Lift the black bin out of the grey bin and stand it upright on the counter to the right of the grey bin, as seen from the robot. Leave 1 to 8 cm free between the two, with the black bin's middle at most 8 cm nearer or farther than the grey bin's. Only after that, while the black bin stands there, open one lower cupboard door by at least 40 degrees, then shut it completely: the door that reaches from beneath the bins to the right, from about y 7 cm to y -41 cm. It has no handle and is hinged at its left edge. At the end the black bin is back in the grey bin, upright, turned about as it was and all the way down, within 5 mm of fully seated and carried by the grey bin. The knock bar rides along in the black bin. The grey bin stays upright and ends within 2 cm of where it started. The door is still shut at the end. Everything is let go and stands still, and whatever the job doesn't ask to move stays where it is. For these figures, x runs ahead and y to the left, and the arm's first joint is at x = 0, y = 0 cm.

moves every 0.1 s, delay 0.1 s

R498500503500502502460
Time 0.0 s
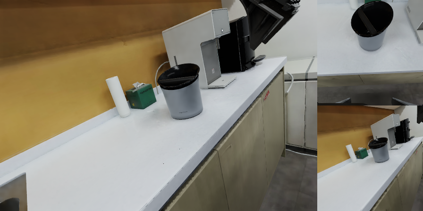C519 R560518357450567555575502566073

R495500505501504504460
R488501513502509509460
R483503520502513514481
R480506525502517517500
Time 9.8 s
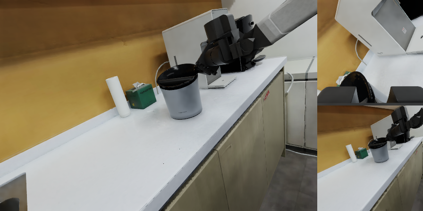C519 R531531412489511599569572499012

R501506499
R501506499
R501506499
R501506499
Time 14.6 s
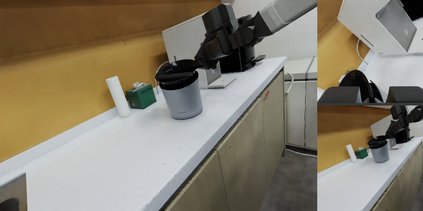C519 R530526411488513598570572499008

R501484500
R502484499
R503482498497501498492
R503480497497501498492
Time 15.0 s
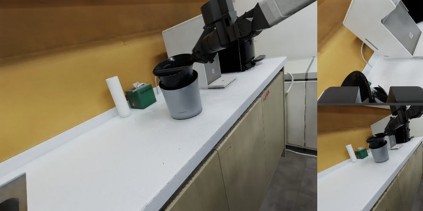C519 R530519412488510599568573501008

R504478497496501497492
R504478497496501497492
R504486497496500496492
R504495497495500495492
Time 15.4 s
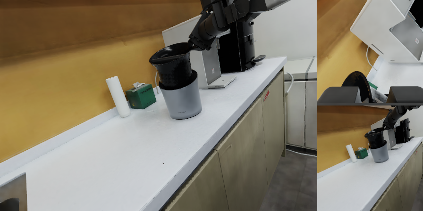C519 R529507412488508599566575502008

R504509497494500494492
R502518497493500493492
R502522498493500493492
R502522498493500494492
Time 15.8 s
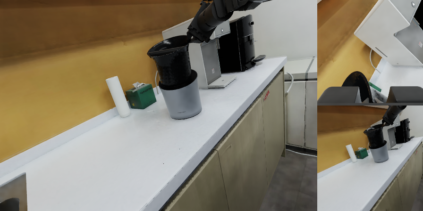C519 R530502412488507599566575503008

R502519499494500495492
R502518499495500495492
R501516499495500495492
R501513499496500496492
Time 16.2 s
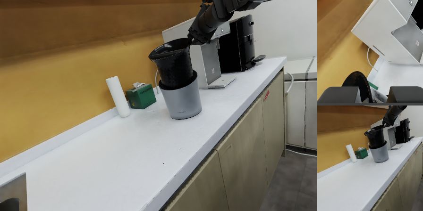C519 R530504411488510599568574501008

R500509500497500498492
R500505501
R499502501
R498501501
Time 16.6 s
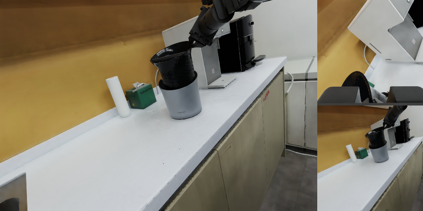C519 R531507411488514598569572498008

R498501501
hold
R499501501
R499501501
R499502501
R499502501
R499502501
R499501501
R499496501
R498490501
R497477503500498500492
R496470505500497499492
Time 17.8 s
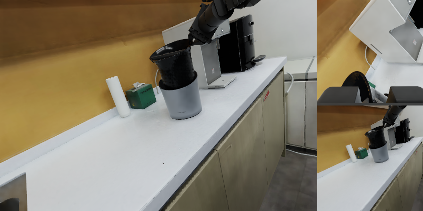C519 R530503411488513598569573499008

R498464505499497498492
R500463504497497497492
R508478506496498495492
R513494508494499494492
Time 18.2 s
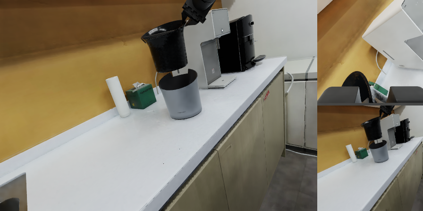C519 R529484412485507599565576505008

R523513515493500492492
R529522523492500491492
R523527521492499491492
R525523521494499492492
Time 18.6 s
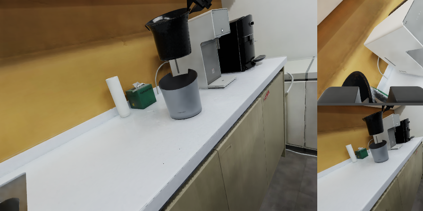C519 R537479416486508599565576503008

R526517520496498494492
R529513521498497496492
R530513521498496496492
R535513523498497496492
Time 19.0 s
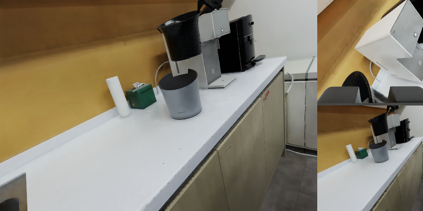C519 R547482423487513598567574499008

R536509521499497497492
R534510520500497497492
R531513519500496497492
R524514517500495497492
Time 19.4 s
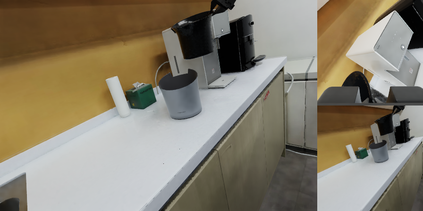C519 R561485431489515598567574497008

R521517514501495498492
R519519513502496499492
R512531509502496499492
R508535503503496498492
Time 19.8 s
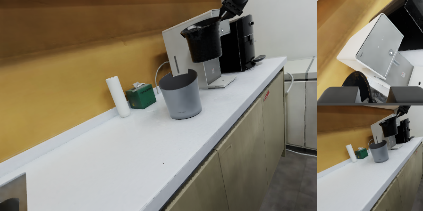C519 R570493437488518598568573495008

R504521497505496499492
R501512495508496500492
R499505494511497501492
R501506493512498501492
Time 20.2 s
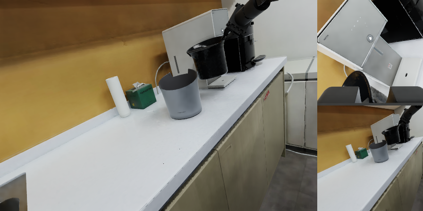C519 R571512439487524596569572492008

R502512494510498501492
R502519496509498501492
R502523497508498501492
R502511496507499501492
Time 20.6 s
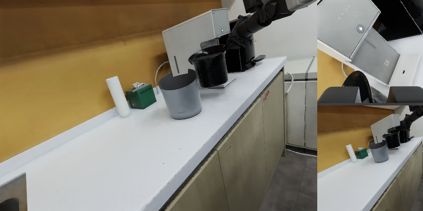C519 R571522438486521597568573494008

R503507497507499502492
R503503498508499503492
R503507498507499503492
R503511497504499502492
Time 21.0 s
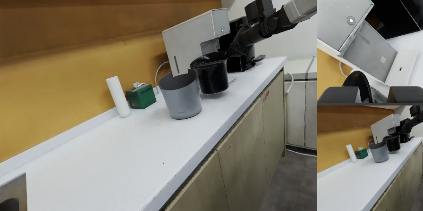C519 R572529438485518597568573497008

R503511497503499502492
R502510498503499502492
R502512498
R502514498
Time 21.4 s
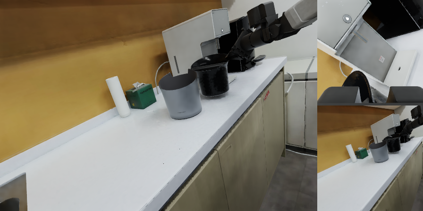C519 R572531437485516598567574498008

R502516498
R502515498
R501517499
R501520499
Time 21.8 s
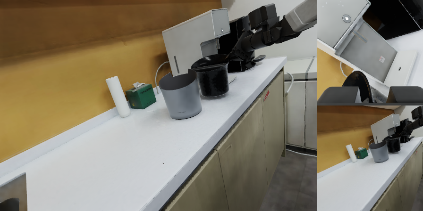C519 R572532437485514598566575500008

R501520499
R501521498
R501520499
R501519498
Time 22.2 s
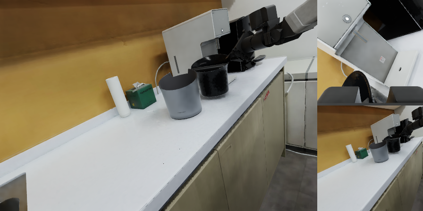C519 R572533437485513598566575500008

R501518499
R501517499
R501516499
R502512499
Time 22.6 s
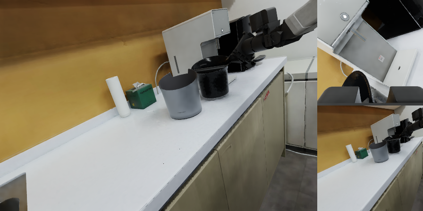C519 R572535437484514598566575500008

R501505499
R500503499
R500503499
R500503499
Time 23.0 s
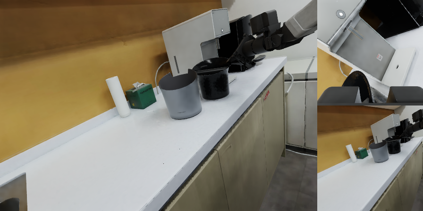C519 R572536437484514598566575500008

R500503499
R500503499
R500503499
R500503499
R500503499
R500503499
R500503499
R500502499499500500540
R500502500499500500540
R502501497499500499540
R504504494497500497540
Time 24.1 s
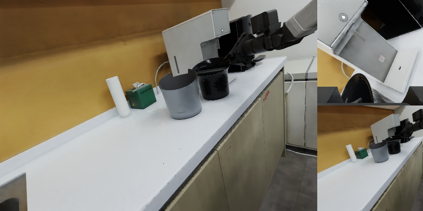C519 R572534437484511598564577502044

R508503487496500497521
R512498481496500497512
R516495471496500497500
R519492466496499498500
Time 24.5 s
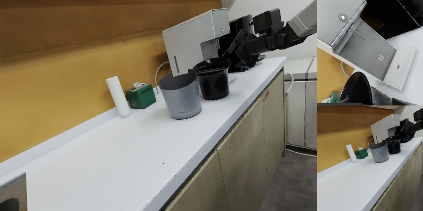C519 R574534435484511598564577502075

R518502459493498499500
R516513456491496501500
R511521464490496500500
R506533466487495502500
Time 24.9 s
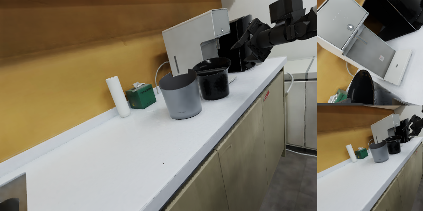C519 R579530423482510598561579503074

R504538466486493503500
R503539465486493504500
R502540465486492505500
R499538466487492506500
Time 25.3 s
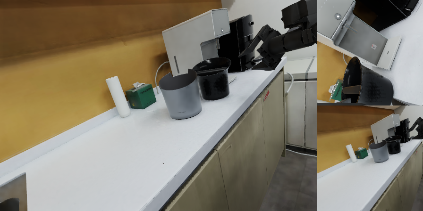C519 R581538414477518595557582498074

R497539467487491507500
R496540468488491507500
R495539470489491508500
R494537471490492508500
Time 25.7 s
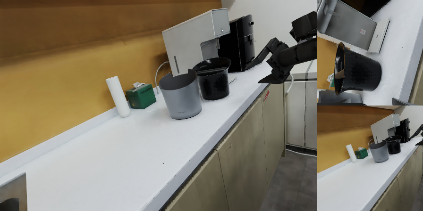C519 R580551404468527591550586492074

R492538474490492508500
R490540476490492508500
R490544477490492508500
R490549477489492507500
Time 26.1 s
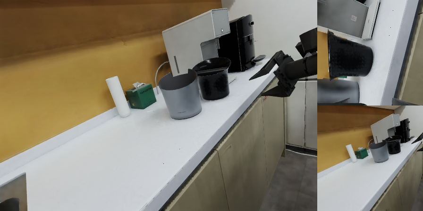C519 R578561396459531586542590488074

R490550478489492507500
R489546480490492507500
R489544482492492507500
R488543483492493507500
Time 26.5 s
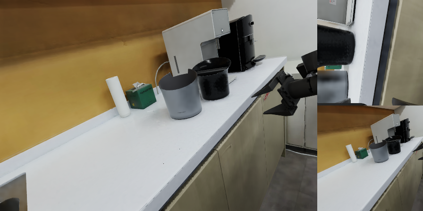C519 R575576390451536579535591480074

R487542484493493507500
R485542486493493507500
R485538489494494506500
R485533491495494505500
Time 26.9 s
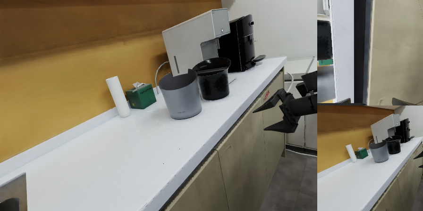C519 R572590386444539573529592474074

R488519495498495504500
R487513502500496503500
R487510506501497502500
R486514506500497501500
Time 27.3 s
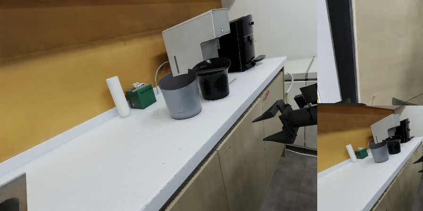C519 R569596384440538570525593472074

R490514502498497500500
R492514502497498499500
R493512504497499498500
R492512505497499498500
